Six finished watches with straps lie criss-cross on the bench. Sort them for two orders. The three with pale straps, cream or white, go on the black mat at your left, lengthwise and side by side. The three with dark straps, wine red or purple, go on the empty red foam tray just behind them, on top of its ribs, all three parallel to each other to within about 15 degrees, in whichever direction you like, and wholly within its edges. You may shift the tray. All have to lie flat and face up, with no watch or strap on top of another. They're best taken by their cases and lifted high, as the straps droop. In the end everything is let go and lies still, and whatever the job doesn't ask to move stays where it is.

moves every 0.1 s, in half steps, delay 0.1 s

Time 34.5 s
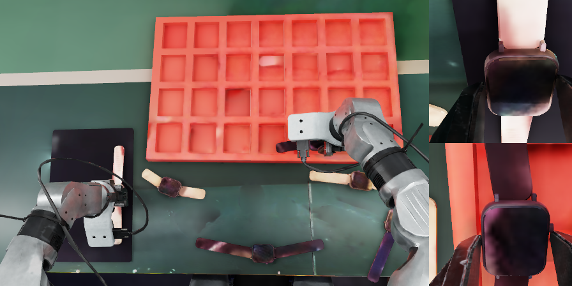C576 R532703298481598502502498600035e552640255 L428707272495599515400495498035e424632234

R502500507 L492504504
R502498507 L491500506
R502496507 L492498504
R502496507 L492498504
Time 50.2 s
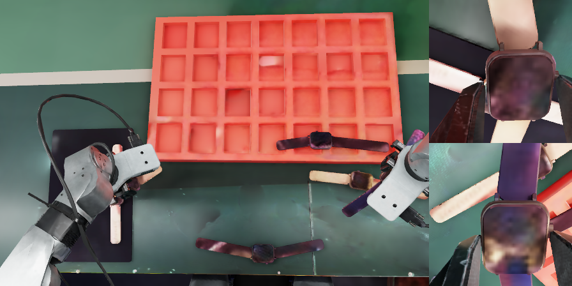C576 R558681277498600501426498567035e575623236 L438696276506600499544496410035e425633237

R478490539506520505490 L483500499501476498490
R478488539505520506490 L481498498501476498490
R478488539507518508490 L483498499500476500490
R477488540507520508490 L481498498500476500490
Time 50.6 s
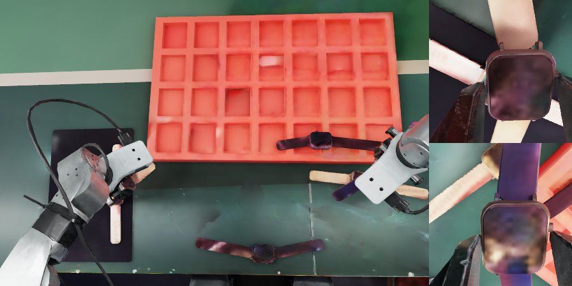C576 R556681283497600503434496575035e573624239 L435696276507600500555496417035e425633236

R475490539508520506490 L483500499500476500490
R475488539508520506490 L483500499500476497490e496512495
R477488537508520506490 L483498499501476498490e496512495
R475488539507520508490 L482496504501476498490
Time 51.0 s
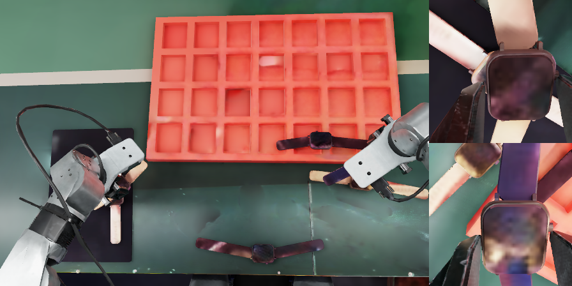C576 R553681288497600505443494582035e570625243 L432697275507600500566495425035e424634235

R473488539507520508490 L481492505502478501490
R475486539507520508490 L479498501502476501490
R475486539507522508490 L483500499500478500490
R474486538508522509490 L484500498501476498490
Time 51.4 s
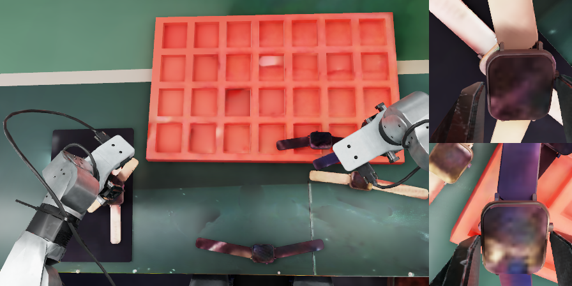C576 R550681294496600507455491589035e567627247 L429696275506600501576496435035e424635235

R473486539508522509490 L481498498500476500490
R474486538510520507490 L484498498501476498490
R473486539510520507490 L481498498500476500490
R474486538510522507490 L484500498500476500490
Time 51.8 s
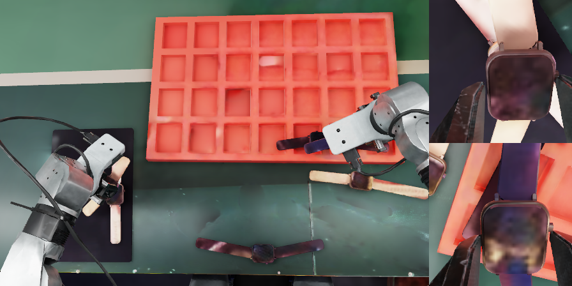C576 R547681298495599510466489593035e563628250 L426696275506600502584496445035e424636235

R471486538511522508490 L481500495500476500490
R474486538511522508490 L484500495498478499490
R472488537511522508490 L482500497500478497490
R471492538510522507490 L480500497500476500490
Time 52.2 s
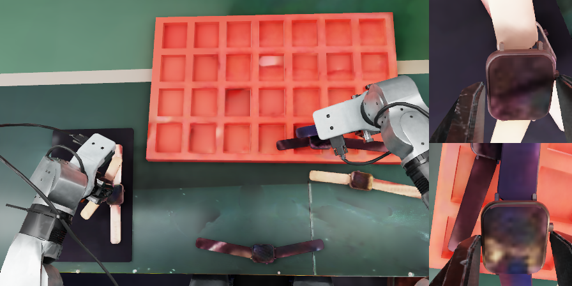C576 R544682303495599514477485596035e560629252 L424696275506600502589496455035e424636235

R473492539510522507490 L482500497500476500490
R474492538510520507490 L484500495500476500490
R479496534511518506490 L484502495500476500490
R479504531511516506490 L482502497500476500490
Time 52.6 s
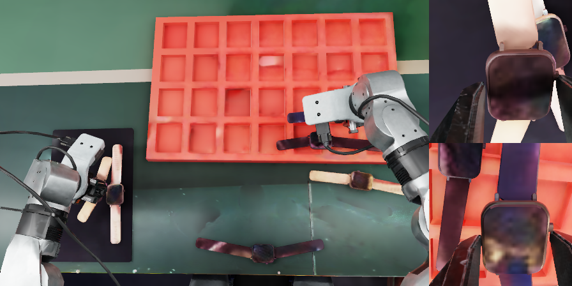C576 R540683308495598518491481598035e555631255 L421696274505600503595497469035e424636235

R480508530512516504490 L482504497500476500490
R482512527509514504490 L484504495498476499490
R488516519508510503490 L484506495498476499490
R491520516508506503490 L484506495500476500490
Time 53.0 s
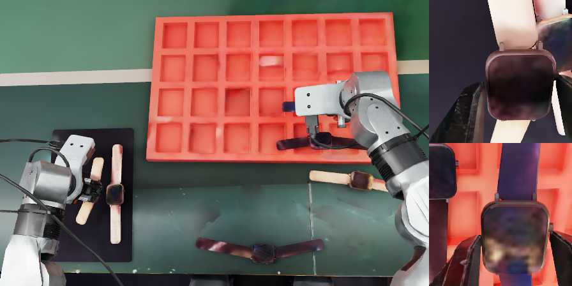C576 R538686311495597522498478597035e551633256 L418697274504600503598497480035e424637235

R492522511506504502490 L481508495500476500490
R490522510506502502490 L482508494500478500490
R493510510 L488506496500486500490
R494510508 L491510496500488500490
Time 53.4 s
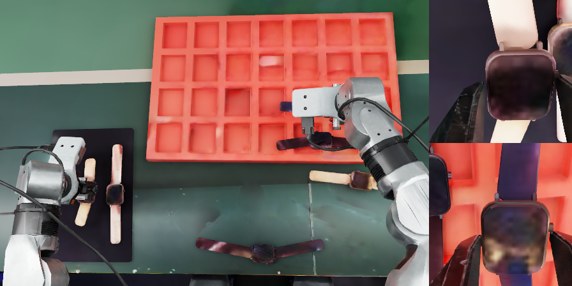C576 R538692312496597524501476597035e550636257 L415698274503600504600497492035e425639236

R491510508 L492514497498490499490
R490514507 L491518496498488499490
R492512507 L489516494499490502490
R494512508 L491516496499490502490
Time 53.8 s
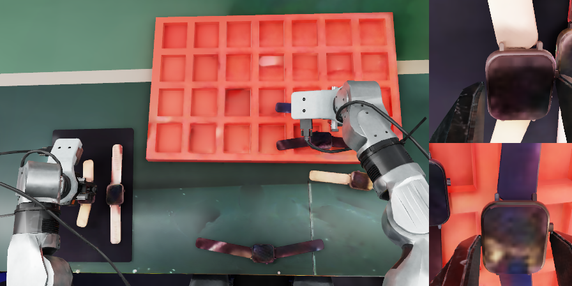C576 R537695312495597524502476597035e549638257 L414700273503600504600497498035e425640237

R494510508506500499490 L494514498500492500490
R494506508 L494512498500492500490e500496503
R497504508 L492510497e500494500
R495504506 L496512495
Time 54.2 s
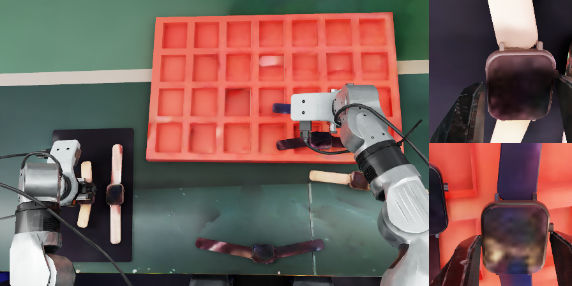C576 R538698312496597526503474597035e548640256 L414702274503600505600497503035e426641237

R492504507 L493514492
R495504506 L496514495
R495506506 L496514495
R495506506 L498514496
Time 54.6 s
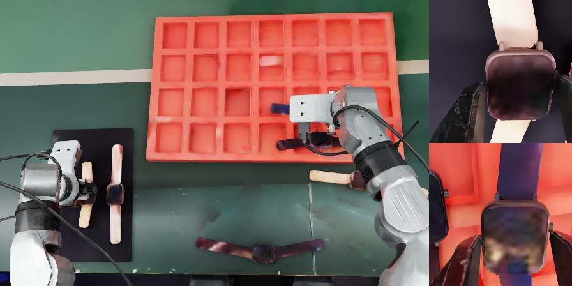C576 R537699312496597526503474597035e547641256 L413704273502600504600497503035e426641237

R495504506 L496512495
R495504506 L496514495
R495506506 L496514495
R495506506 L495514496499500502490
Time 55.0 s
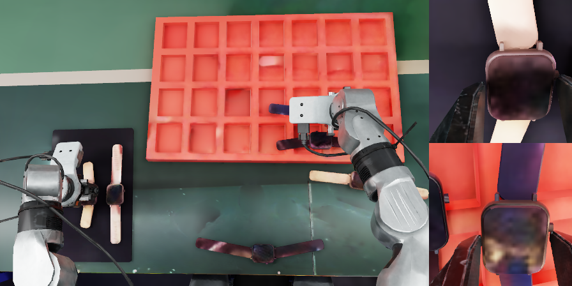C576 R537701312496597526503474597035e546642256 L413706273503600504600497503035e426642237

R495506506 L495512494
R498504506 L495510496
R496500505 L496508495
R496498505 L496506495
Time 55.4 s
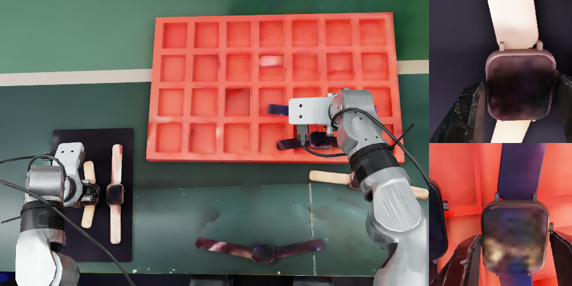C576 R537703312495597526502474597035e545643256 L414707273503600505600497503035e427643238

R496498505 L496504495
R498496506 L496504495
R496496505 L496502495
R496498505 L496502495
R496498505 L496502495
R498498503 L495502496
R498498503 L497500498
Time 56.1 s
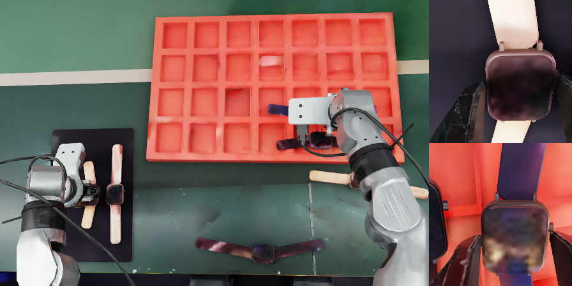C576 R537703312496597526502474597035e545643256 L413708273502600504600498503035e427643238

R498498503
hold
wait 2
R500498500500498500516 L498500499500500500516
R500498500501498498515 L498500499500500500516
